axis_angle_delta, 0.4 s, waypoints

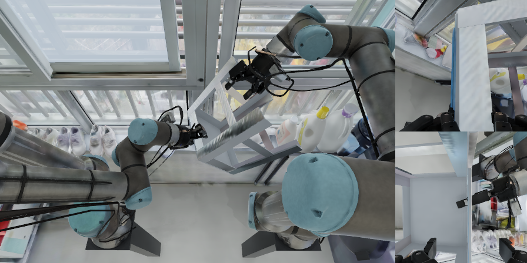R 379 -112 1325, -20 60 -78, -7 78 62, 87. L 297 8 1153, 36 -56 -75, 22 -73 65, 44. Camera -154 15 1919, 53 1 -85, 0 -100 0

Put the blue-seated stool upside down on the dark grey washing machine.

right position: -0.3 0.9 -0.2; rotation: 0.20 0.93 0.32 1.6; gripper: 8.7
left position: 0.0 0.0 0.0; rotation: 0.49 -0.44 0.75 0.1; gripper: 1.1
